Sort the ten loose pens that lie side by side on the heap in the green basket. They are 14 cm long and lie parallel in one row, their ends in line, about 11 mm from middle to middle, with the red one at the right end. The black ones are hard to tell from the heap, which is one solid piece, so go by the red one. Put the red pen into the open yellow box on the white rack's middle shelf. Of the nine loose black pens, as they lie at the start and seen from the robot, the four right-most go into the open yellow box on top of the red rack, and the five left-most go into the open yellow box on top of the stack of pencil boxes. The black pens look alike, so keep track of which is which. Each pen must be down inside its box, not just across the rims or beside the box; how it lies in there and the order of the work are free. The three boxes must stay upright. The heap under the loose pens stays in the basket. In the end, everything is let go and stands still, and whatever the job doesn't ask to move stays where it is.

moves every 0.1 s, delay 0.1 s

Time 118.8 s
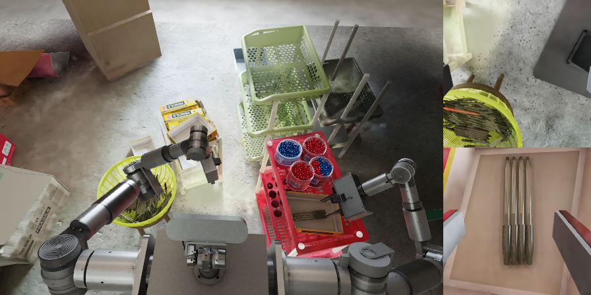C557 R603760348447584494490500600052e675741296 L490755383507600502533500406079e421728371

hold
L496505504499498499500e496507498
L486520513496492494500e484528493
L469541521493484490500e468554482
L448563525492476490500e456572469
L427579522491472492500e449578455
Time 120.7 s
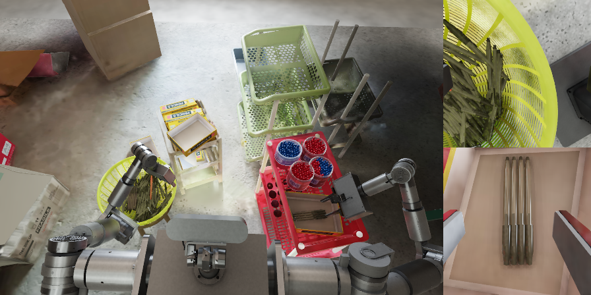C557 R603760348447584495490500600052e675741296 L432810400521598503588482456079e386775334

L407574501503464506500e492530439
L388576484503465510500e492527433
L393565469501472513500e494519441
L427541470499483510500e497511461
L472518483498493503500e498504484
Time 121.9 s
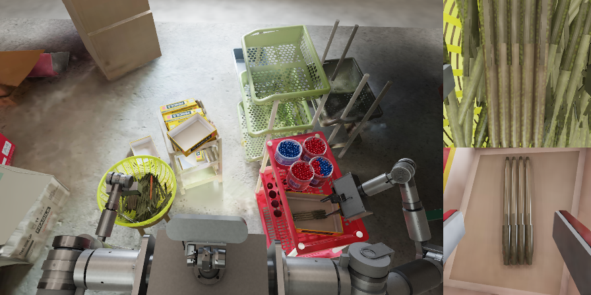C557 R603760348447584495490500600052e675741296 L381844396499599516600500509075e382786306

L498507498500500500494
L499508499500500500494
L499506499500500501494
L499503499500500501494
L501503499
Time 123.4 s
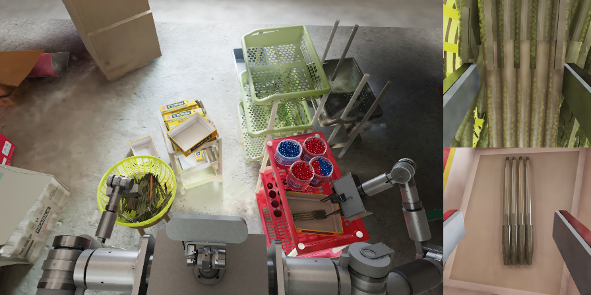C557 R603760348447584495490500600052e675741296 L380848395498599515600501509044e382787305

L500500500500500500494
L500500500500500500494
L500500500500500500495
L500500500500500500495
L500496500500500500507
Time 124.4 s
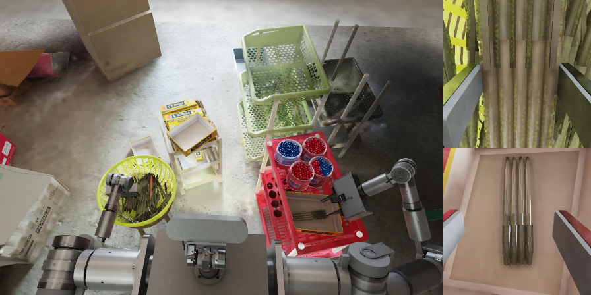C557 R603760348447584495490500600052e675741296 L380844395498599515600501509041e382787306

L501493501
L500498501
hold
hold
L505495506500501499500e499498506
L519480522501504497500e498494522
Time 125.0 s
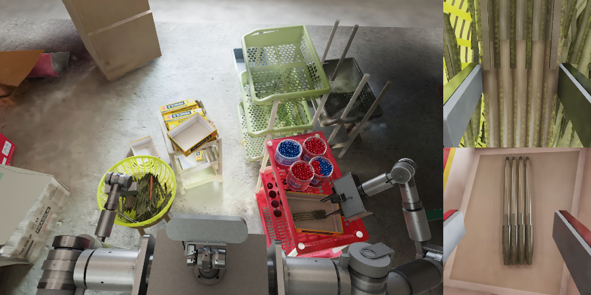C557 R603760348447584495490500600052e675741296 L381842395498599515600500509041e382785309

L535460542503507495500e497486542
L547439554504510494500e497477558
L552421559505513496500e497466570
L551410555505515498500e496455574
L546403546504515501500e496445574
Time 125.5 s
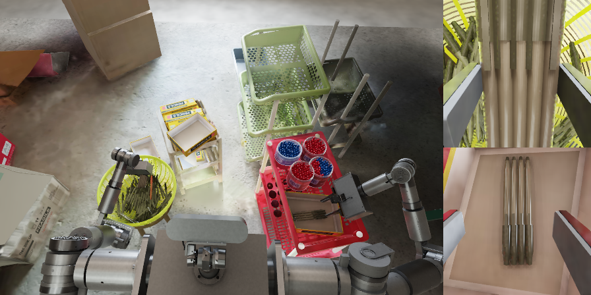C557 R603760348447584495490500600052e675741296 L407809418511598518599491488041e381772336

L536402536504514504500e497439568
L527409525503513506500e498438558
L517422516503510507500e498442545
L510439510503507506500e498453531
L504463505502504504500e499471518
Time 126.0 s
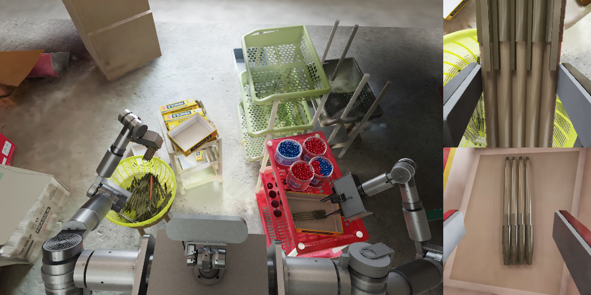C557 R603760348447584495490500600052e675741296 L421768428506598519595500468041e381747362

L501485503e500488507
L500497501
hold
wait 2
L504500503e503497502
L516501510499503499500e509492506
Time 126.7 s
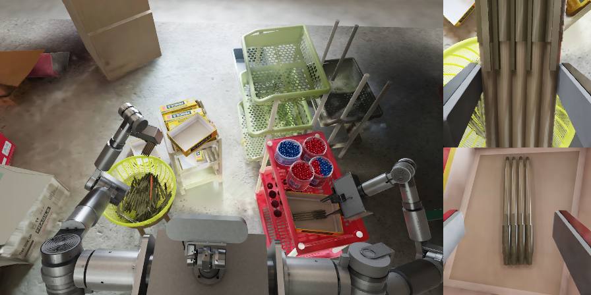C557 R603760348447584495490500600052e675741296 L421765429505598520594502467041e382740366

L530501518499506499500e517486511
L542500524499508499500e524480515
L550499527499509498500e530474517
L554498529500510498500e534470517
L553497528501510499500e535467515
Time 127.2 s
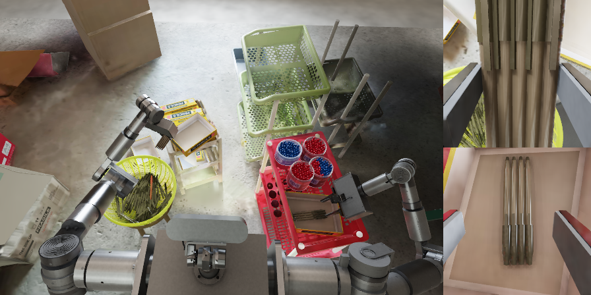C557 R603760348447584495490500600052e675741296 L443766441510598517588499453041e394730372

L550496526501508500500e535465513
L541496522501507501500e532467510
L533495519502506502500e528471507
L524495513502504502500e521478504
L514496507e512487502
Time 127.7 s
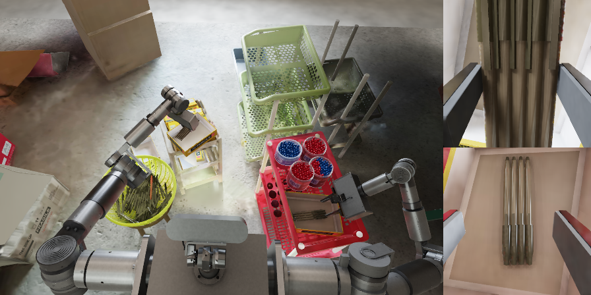C557 R603760348447584495490500600052e675741296 L464765451511598518582501443041e408716377

L506498503e505495501
L501499501
hold
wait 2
L501518501e498512498
L501553501e497531494
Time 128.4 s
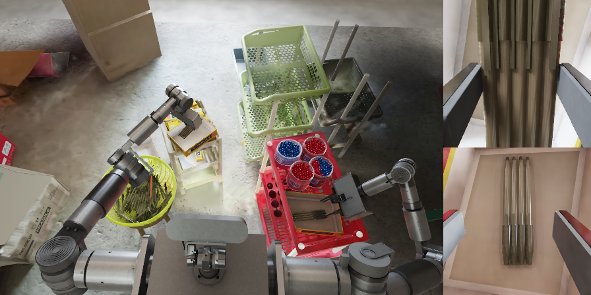C557 R603760348447584495490500600052e675741296 L465766453512597519582502442041e411715376

L500562497e496536492
L499535495e496521495
L499511497
hold
hold
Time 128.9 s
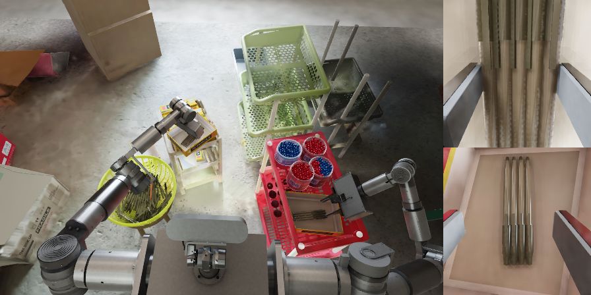C557 R603760348447584495490500600052e675741296 L466783451511598518581502442041e411723375

hold
L499500500501500500514
L499500500500500500513
hold
hold
hold
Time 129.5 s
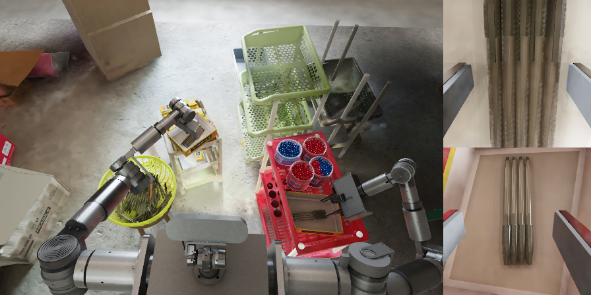C557 R603760348447584495490500600052e675741296 L465783452511598519582502442054e410723375

hold
L500494500
L501488500
L501485501
L500485501
L500486501
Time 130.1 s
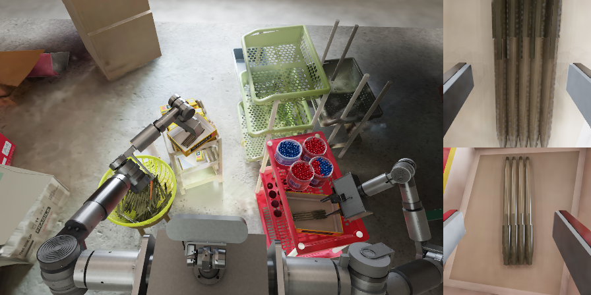C557 R603760348447584495490500600052e675741296 L465778452511598518582502442054e410720375

L500486500
L500491500
L501491501501500500472
L500488500500500500472
L500485500500500500490
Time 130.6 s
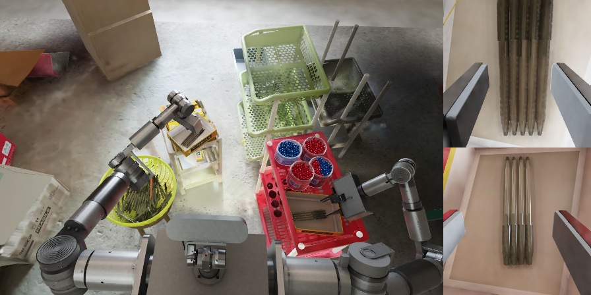C557 R603760348447584495490500600052e675741296 L465772452511598519581502442026e410717376

L500485501
L500486501
L500485500
L501491500
L501497501
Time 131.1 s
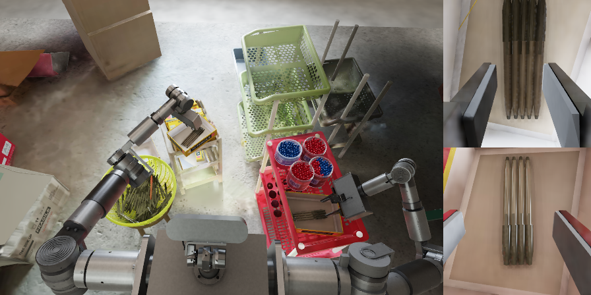C557 R603760348447584495490500600052e675741296 L465765452511598519581502442026e411714377

hold
hold
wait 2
L498501498e497505499
L493502495500498498500e493513498
L485503492500496497500e487524495
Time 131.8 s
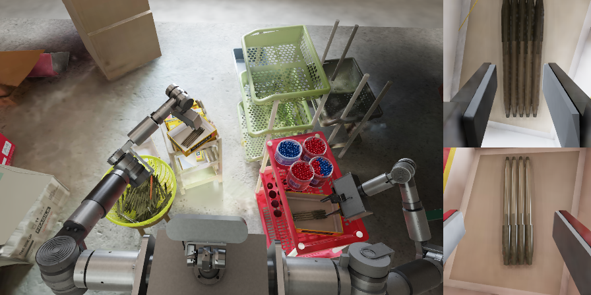C557 R603760348447584495490500600052e675741296 L465764451511597519582502442026e410715376

L474505489500493497500e483533492
L465505487500489496500e480540488
L454506485501487496500e478543485
L444506483502484496500e477545481
L437506480502482497500e477544478
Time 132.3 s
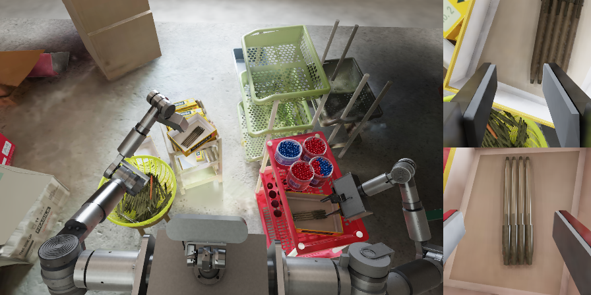C557 R603760348447584495490500600052e675741296 L444765445513596524592497461026e400734371

L436506478501482497500e479539478
L443506478501483498500e483532479
L455505481501486499500e486525483
L473504487501492499500e491515489
L489503494500497500500e496507495
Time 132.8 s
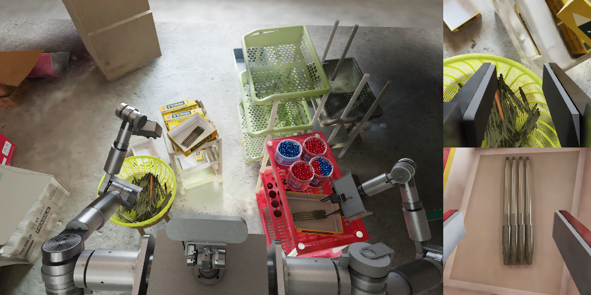C557 R603760348447584495490500600052e675741296 L418766436509595529599494487026e392749362

L497502499
hold
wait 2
L501505500501500499500e500505497
L503519499502499498500e503516489
L504538497502497498500e507528479
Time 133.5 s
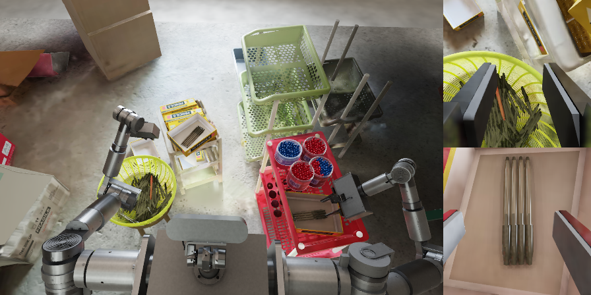C557 R603760348447584495490500600052e675741296 L417770437509595531599494488026e392754357

L506554494502496498500e511539468
L507568488503496497500e514547457
L505577481503495497500e515551445
L500581472503494499500e516549436
L496580463503494500500e517545428
